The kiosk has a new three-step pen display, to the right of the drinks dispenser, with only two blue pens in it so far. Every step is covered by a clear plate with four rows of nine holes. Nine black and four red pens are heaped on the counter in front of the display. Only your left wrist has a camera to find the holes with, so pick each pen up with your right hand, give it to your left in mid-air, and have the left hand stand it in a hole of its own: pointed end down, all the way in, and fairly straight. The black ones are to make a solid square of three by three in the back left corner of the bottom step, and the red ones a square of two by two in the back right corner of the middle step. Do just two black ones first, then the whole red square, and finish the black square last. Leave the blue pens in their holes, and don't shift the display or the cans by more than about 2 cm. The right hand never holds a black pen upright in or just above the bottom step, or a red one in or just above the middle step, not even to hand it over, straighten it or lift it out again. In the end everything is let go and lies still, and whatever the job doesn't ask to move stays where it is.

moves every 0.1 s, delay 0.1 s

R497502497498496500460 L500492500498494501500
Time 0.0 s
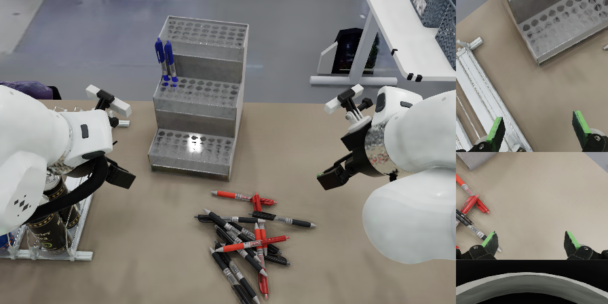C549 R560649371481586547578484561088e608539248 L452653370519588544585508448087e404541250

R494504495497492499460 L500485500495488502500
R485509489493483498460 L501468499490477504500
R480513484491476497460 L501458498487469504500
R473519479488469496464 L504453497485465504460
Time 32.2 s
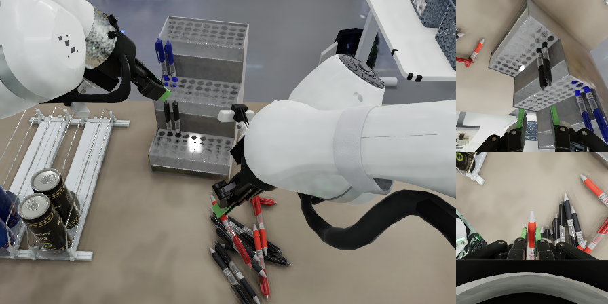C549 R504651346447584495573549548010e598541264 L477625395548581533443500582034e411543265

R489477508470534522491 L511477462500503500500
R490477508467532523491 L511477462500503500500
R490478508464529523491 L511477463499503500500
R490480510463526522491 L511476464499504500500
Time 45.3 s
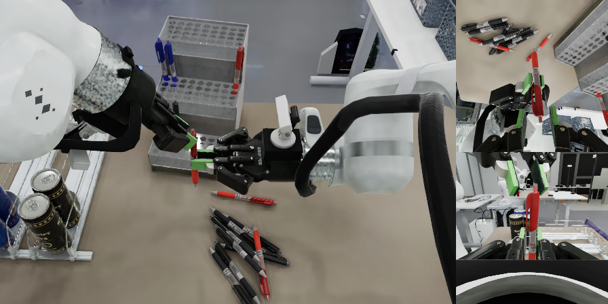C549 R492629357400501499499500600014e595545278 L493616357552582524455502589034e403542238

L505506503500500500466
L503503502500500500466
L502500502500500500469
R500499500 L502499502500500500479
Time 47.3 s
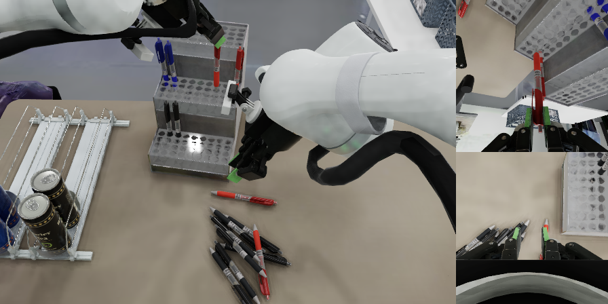C549 R511652367453588499509506599029e593544274 L504606410548580535441500581015e417549282

R509532513500503472500 L508506524
R509534513500503472500 L506504517
R506533510501503479500 L502500508
R504529509501502485500 L501499503
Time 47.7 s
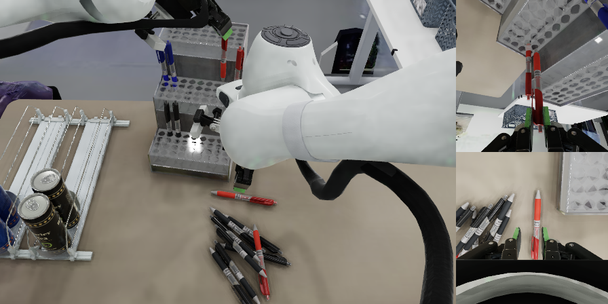C549 R515666370490599499514503599029e585549282 L507608419548580535441500581015e420554291

R503519506501501493500
R500511504
R499503503
hold
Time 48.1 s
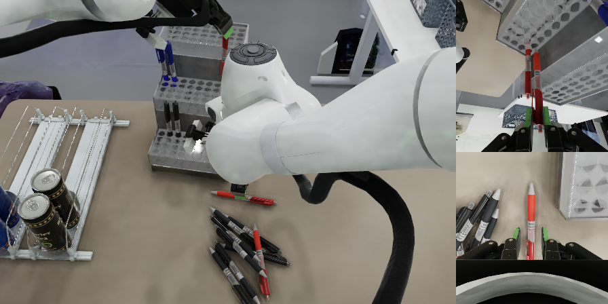C549 R516674372500600499516501599029e580553287 L507608419548580535441500581015e420554292

R498500501
R498500501
R498500501
hold
hold
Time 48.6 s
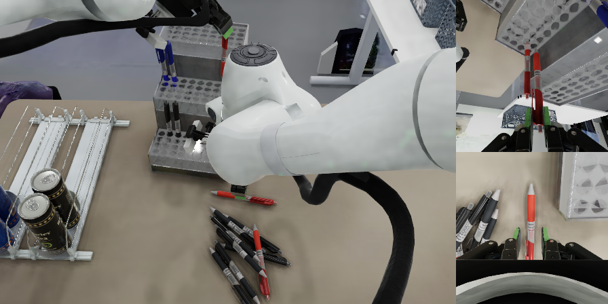C549 R516674372500600500516500599029e580554287 L507608420548581535441500581015e420554292

hold
R499501501 L501501501
R499502501 L502501501
R500505500 L503502502498500499490
R500507500 L503502502
R500506500 L503501502
R500505500 L502503500
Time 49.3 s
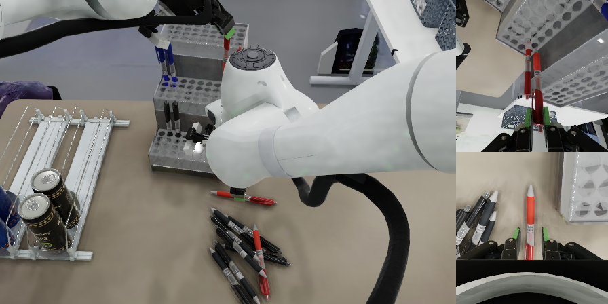C549 R516676372500600500516500599029e579554288 L508609420548581534441502580015e421555293

R500505500 L501505499
R500506500 L500505500
R500506500 L500505501
R500505500 L500506500
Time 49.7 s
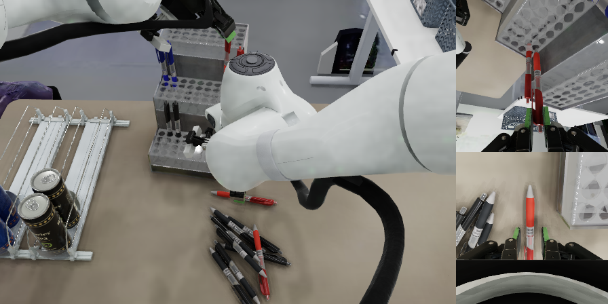C549 R516678372500600500516500599029e579555289 L508610420548581533441502580015e421556294

R500504499 L500507500
R500504499500500500472 L500506500
R500502500500500500472 L500506500
R500501500500500500475 L500506500
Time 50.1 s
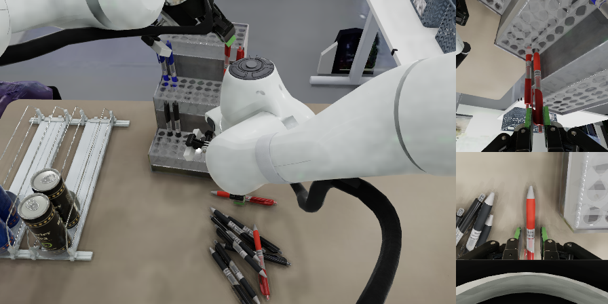C549 R516680372500600500516500599020e578556289 L508613420548581533441502580015e421556294

R500500500500500500486 L501505500
R500500500500500500491 L500504500
R500500500500500500491 L500502500
R500500500500500500491
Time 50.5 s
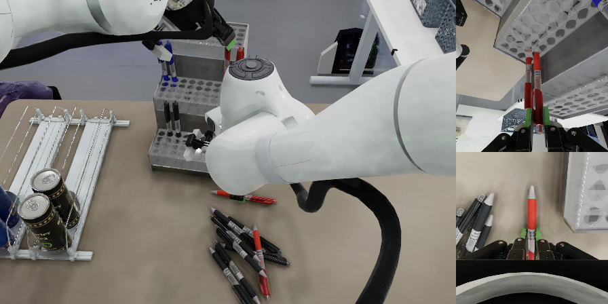C549 R516680372500600500516500599010e578556289 L508615421548581534441502580015e421556294

hold
hold
R500495500 L500500500500500499514
R500491500 L500500499500500499506
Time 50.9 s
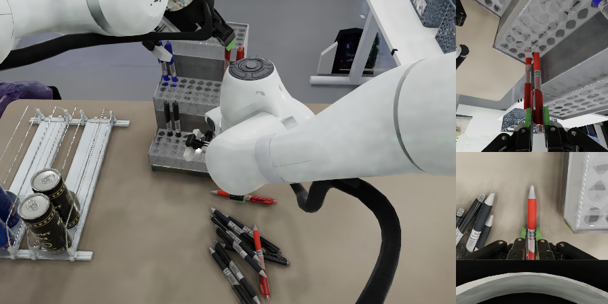C549 R515680372500600500516500599010e578555289 L508615421548581534441502580015e421556294

R499478499499506503491 L500500499500500500506
R498469497498512506491
R495464494496525513491 L499497499
R492467490494536519491 L498495498
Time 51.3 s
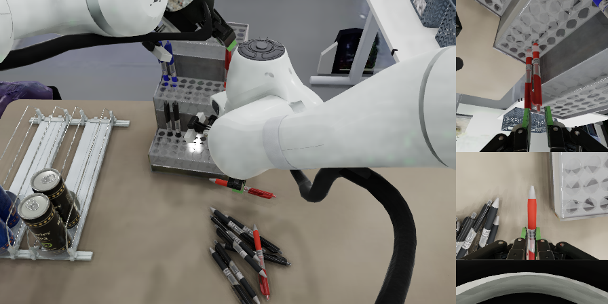C549 R514670372492600499531504595010e582552286 L508615420549581534441502580021e421556294

R490472490490541522491 L494487493500500500513
R489474489487543523491 L491481488499501500513
R487474490482541523491 L488483472499502500510
R487475489479540523491 L488489460500503500500
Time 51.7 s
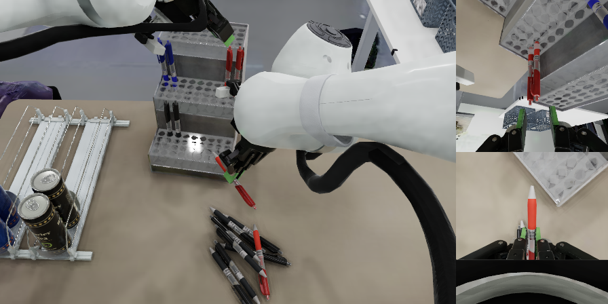C549 R509657369459591498575535556010e589547279 L506609417549581533441502581034e419553289

R487475490475537524491 L487497449501503500500
R487476489473535524491 L486498447501503500500
R488476489468532524491 L485500446501504501500
R488476489466530523491 L486499447501504501500
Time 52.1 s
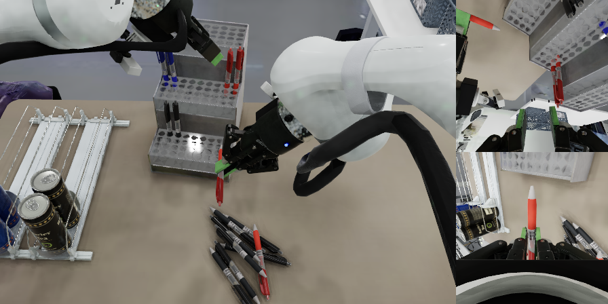C549 R503647365428570498570571488010e594544274 L501607396550581531446501584033e414545271

R488477491463525523491 L487499446500503500500
R488479490461523524491 L487499446500504500500
R489479491459518524491 L486499446500504500500
R490481491458515524491 L486498447500504500500
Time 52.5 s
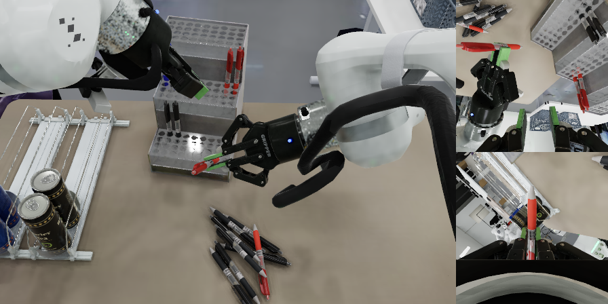C549 R498637361408539497528562426010e596544274 L495606373550582528451500587033e409541250

R489482492458510523491 L488498455501503500500
R490484493460508522491 L491498463501502500500
R492488494471504516491 L495500479
R496492496483502510491 L498500491
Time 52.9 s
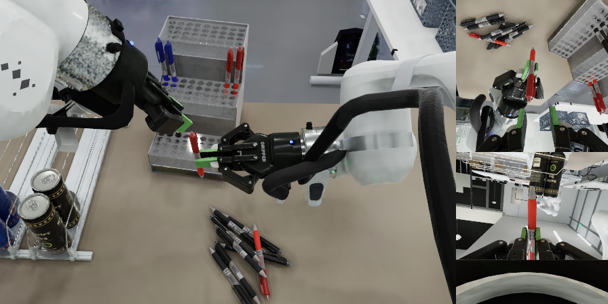C549 R493630358400506499502511401010e595545279 L491605356551582527454499589033e404543233

R498494498492500504491
R500498500
R500500500
hold
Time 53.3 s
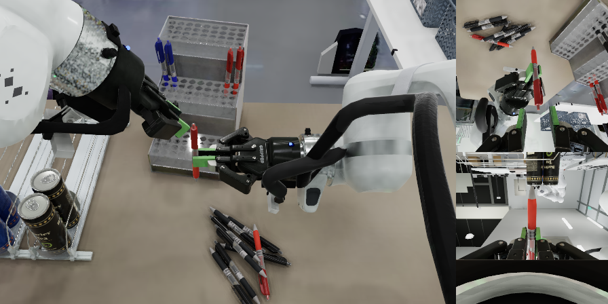C549 R493628358400499500500500400010e595546280 L490605354551582527454499589033e404543231

hold
hold
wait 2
L502504501500501499500
L504508503
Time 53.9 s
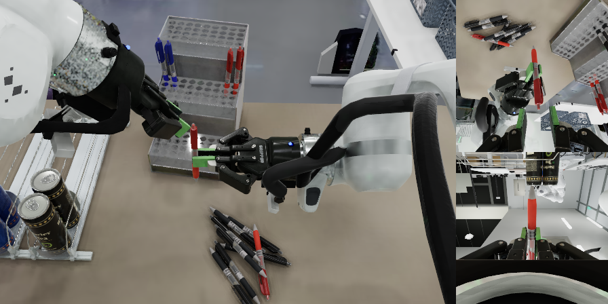C549 R492628358400500499501500400010e594546280 L491605354552581527455499589033e404543232

L507515507
L510518509
L510517507
L508514505
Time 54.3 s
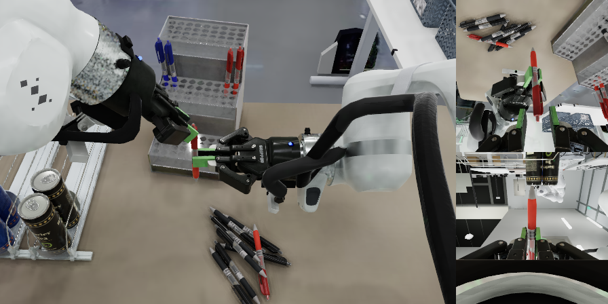C549 R492628358400499499501500400010e594546280 L494612357552581526455500589033e405542236

L504507502500500500466
L503503501500500500466
R500499500 L501499501500499500469
L501499501500499500480
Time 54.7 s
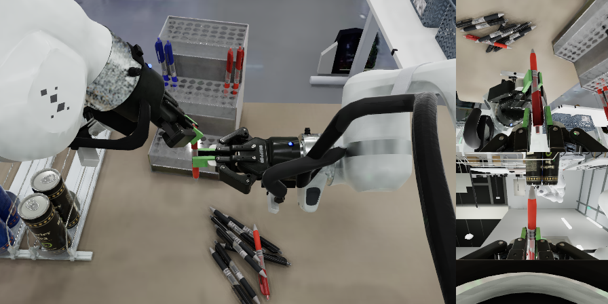C549 R492628358400499499501500400010e595546280 L495614358552581526455500589018e406542239

R500498500500501500515 L501499500500500500485
R500497500500501500515 L501498500501500500485
R506497500500501500515 L500497500500500500485
R512498500500500500505 L500497500
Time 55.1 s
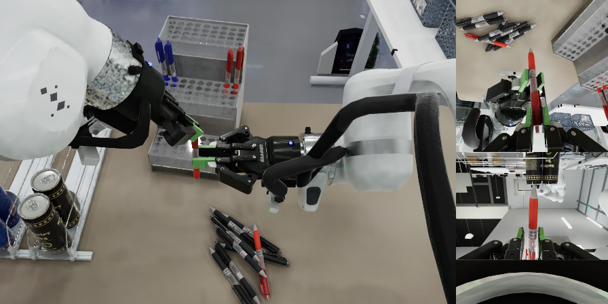C549 R493627358400499499501500400022e595546280 L496614358552581526455500589015e406541239

R521501498505499495500 L502494509500497500490
R526503496510499490500 L504491519501495500490
R524508493521497479500 L510486539501492501490
R519514490529495470500 L513482551500490500490
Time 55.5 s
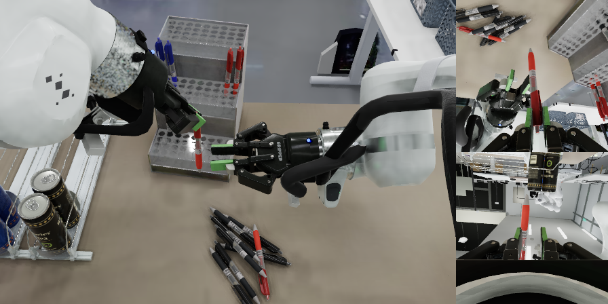C549 R502629357401511499503513401025e598543274 L497611364552581529451500587014e408541243

R515517491532491465500 L516483560500491500490
R514520488533487465500 L516487560500493500490
R516525490530484466500 L517493559501496501490
R515526491527483468500 L516496558
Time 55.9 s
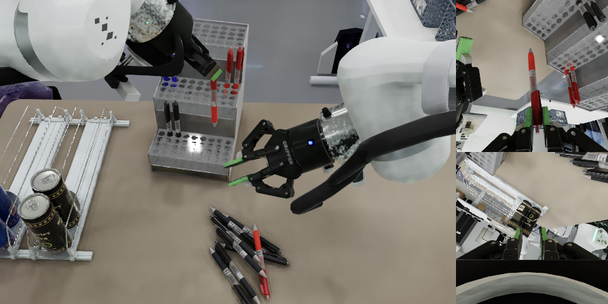C549 R509637353419558501535550421025e603540260 L503605388548580535441500581014e413543263

R514525492523482470500 L515502550
R515525493520481472500 L513503543
R515524493517480474500 L511504532
R514524494515479475500 L510505527
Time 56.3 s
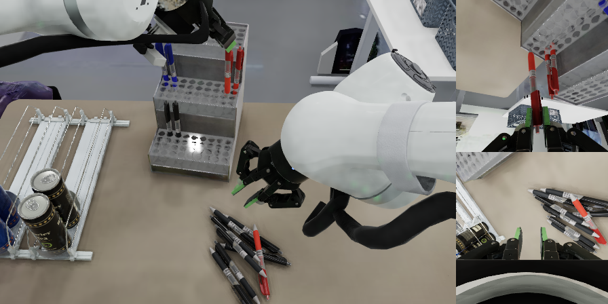C549 R514648350450586506576548457025e601540257 L509606408548580536441500581014e417549283

R513527495513478475500 L506503516
R513528496511477475500 L503501509
R512529496509478476500 L500498502
R511528496507479478500
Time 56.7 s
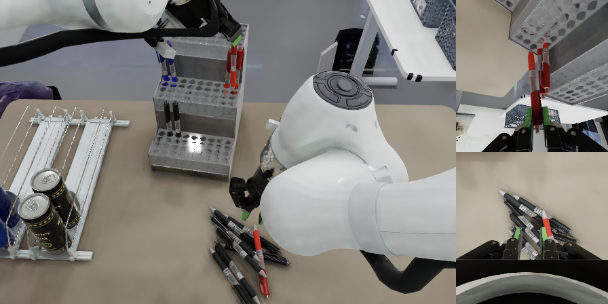C549 R520660346481598511598520496025e598540259 L511608414548580535441500581014e419553290

R507524498504485485500
R504519500502492492500
R502510502501497497500
R500505500
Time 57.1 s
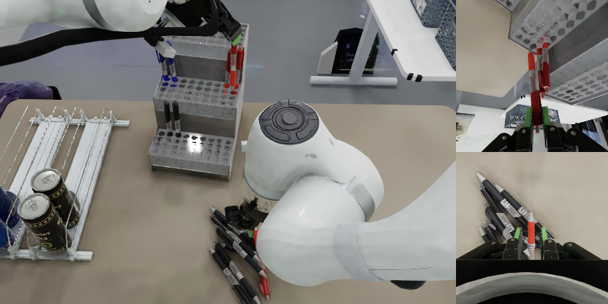C549 R523669345498599514599500515025e595542265 L511608414548580536441499581014e419553290

hold
hold
hold
hold
R500501500 L501500501
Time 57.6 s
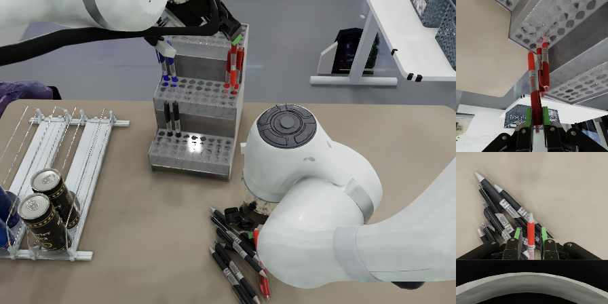C549 R523670345498599515599500515025e594542266 L511608414547580536441499580014e419553290

R500502500 L502501502
R500505500 L502502504501500501490
R500508501 L502502505502500501490
R500506501 L502501504
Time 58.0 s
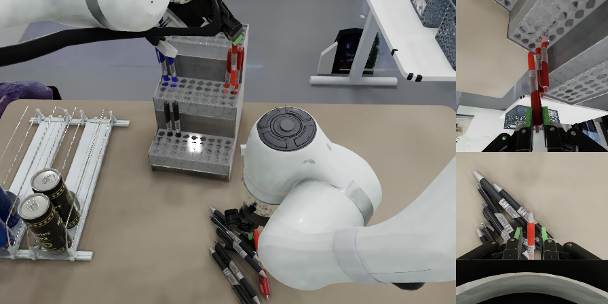C549 R523671345498599515599500515025e594542267 L512608415547581536441498581014e420553291

R500505501 L501503502
R500505501 L501504502
R500507501 L501504501
R500506502 L501506501
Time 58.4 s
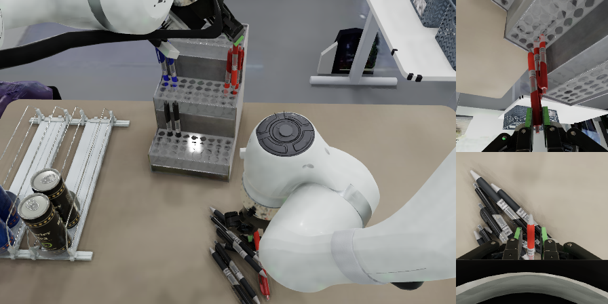C549 R523674346498599515599500515025e593543268 L512609416547581537441498580014e420554291

R500505502 L500507500
R500504501 L500506500e505499497
R500504501500500500476 L500506500e506499496
R500502501500500500476 L501505499
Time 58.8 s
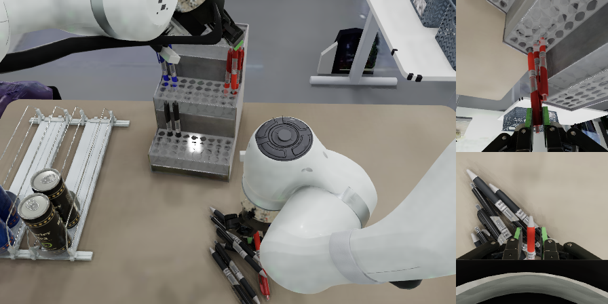C549 R523676346498599515599500516024e593543270 L512612416546581537440497580014e421554291

R500501501500500500479 L499506500
R500500501500500500489 L499505501
R500500501500500500491 L500506500
R500500501500500500491 L500505500
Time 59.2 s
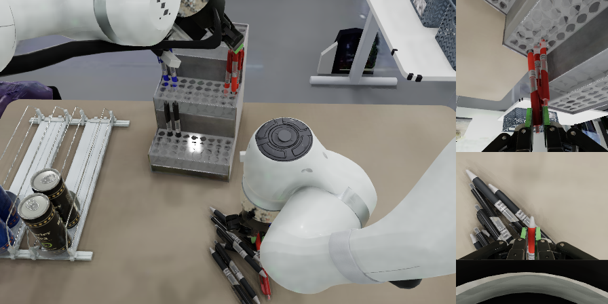C549 R523676346498599515599500515010e593543270 L512614416546580537440497580014e422554291

R500500500500500500491 L500505499
L500505499
L500505499
L500505499
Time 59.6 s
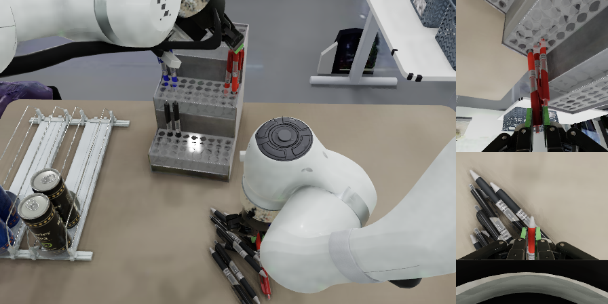C549 R523676346498599515599500515010e593543271 L512614417547580538440497580014e422554291

L500505499
L500505499
L500505499
L499505499
L499505499
R499498503501500500491 L499505499500500500514
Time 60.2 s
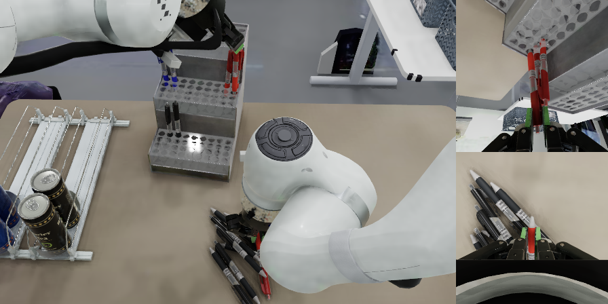C549 R523676346498599515599500515010e593543271 L512614417547580538440497580014e422554291

R499496506503500500491 L499505499500500500506
R498492513506500501491 L499505499500500501506
R498489516508500501491 L499505498
R498486518509500501491 L498502498
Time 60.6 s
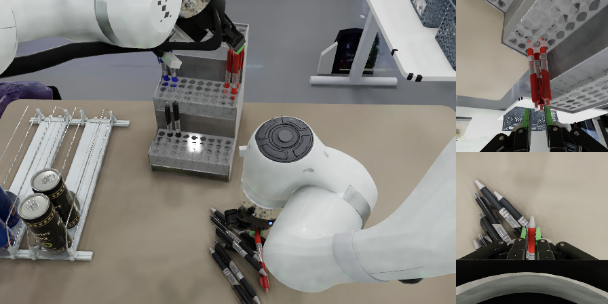C549 R522674350497598520599500516010e593543270 L512614417546580538440496580020e422554291

R498485519509500501491 L497500497
R498481516508500501491 L493490493499500500514
R499477512506500501491 L491482489500501500514
R497472505502504504491 L488480480500502500511
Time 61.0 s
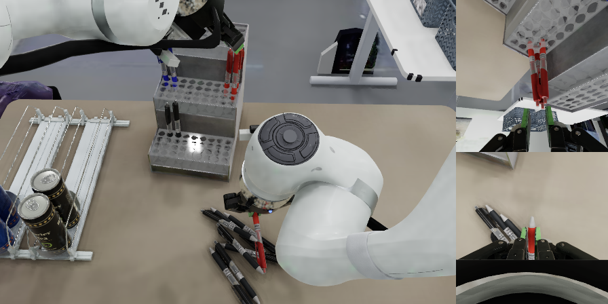C549 R521667357495595532599500516010e594542268 L511611415546580538440496580027e421553289

R497470501498508506491 L489486473
R492472499494515514491 L489492468499502499500
R487474498491521520491 L489494466499503499500
R486479498489522523491 L488495465499503499500
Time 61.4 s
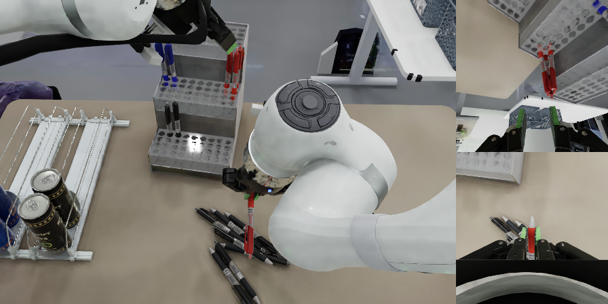C549 R518655358485594530599516497010e597541262 L506605404547581536443497582034e417547278

R485481498488521523491 L488495465500503500500
R485482498486519523491 L489494464500503500500
R486483498486517523491 L488494465499503500500
R485483498484515524491 L488494465499503500500
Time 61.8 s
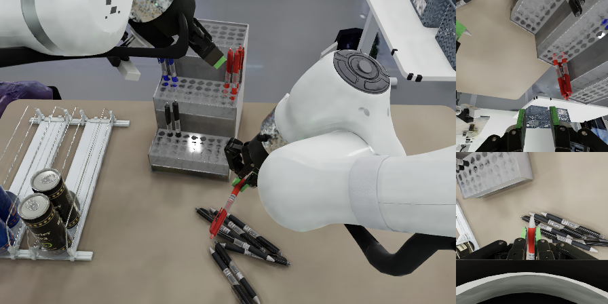C549 R512647358462590521581543461010e599540260 L502602390549581533446498584034e413543265

R485484497484514524491 L488495466499503500500
R484484499482514525491 L488495465
R484484499480514526491 L489495466500503499500
R482484499477512529491 L489494465500503499500
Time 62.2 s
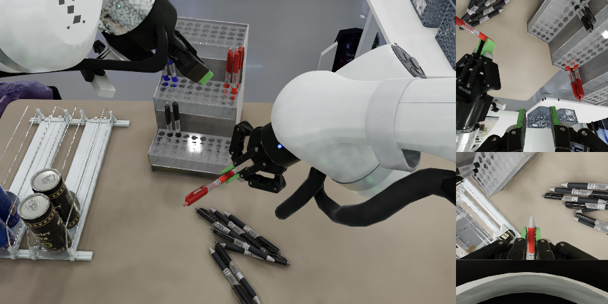C549 R506640358436576511550553431010e600540261 L497599376550581530449499586034e409541252

R481483501475511531491 L488495466499503500500
R480483501472510534491 L488495466499503500500e483503471
R480483501470510536491 L489495466e482504472
R482485502472507535491 L491497473500502500500
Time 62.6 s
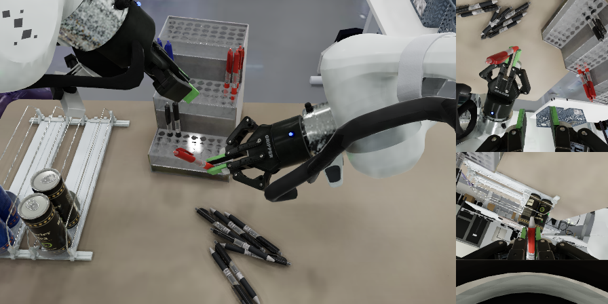C549 R498633357408540500514532406010e599542268 L493596362551581527453500588034e404542239

R483487501474505532491 L493498479
R488490501483502522491 L497499491
R494494501491501512491 L498501496
R498493502496501505491
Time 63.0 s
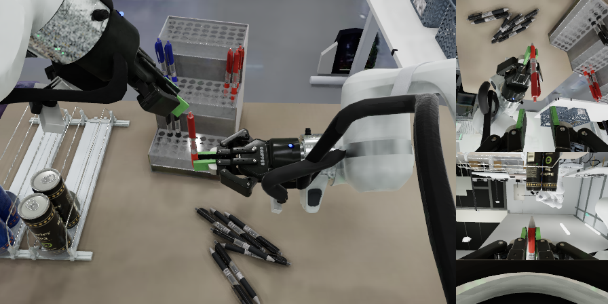C549 R493630357400502499501502400010e594546279 L490595355551582527454500589034e400543232

R499495501
hold
R499498500
R499497500
R499497500
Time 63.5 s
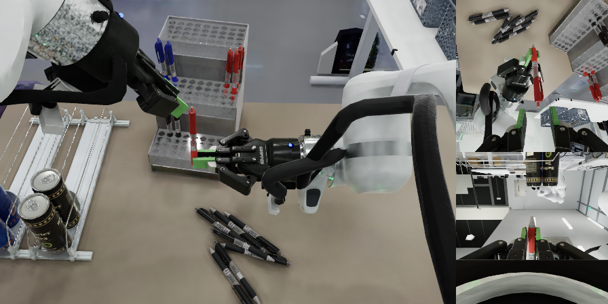C549 R492629358400500500500500400010e594546280 L490595354551582527454500589034e400543232

hold
hold
hold
hold
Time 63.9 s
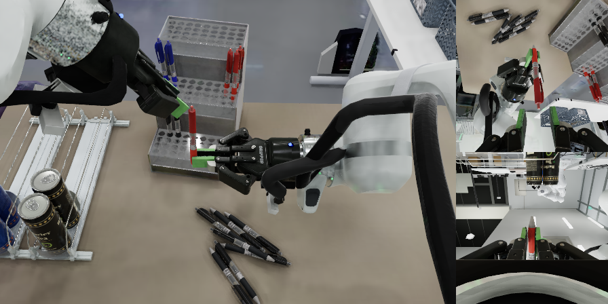C549 R492628358400499500500500400010e594546280 L490595354551582527454499589034e400543232

hold
L502504502
L504508503
L508515506500501501500
L511519508
L511517508
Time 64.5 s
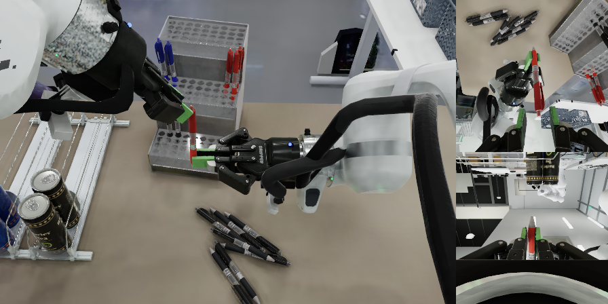C549 R492628358400499500500500400010e594546280 L492600356551582527455499589034e401542234

L509513506
L505506503500500501466
L503503502500500501466
L501500501500500500468
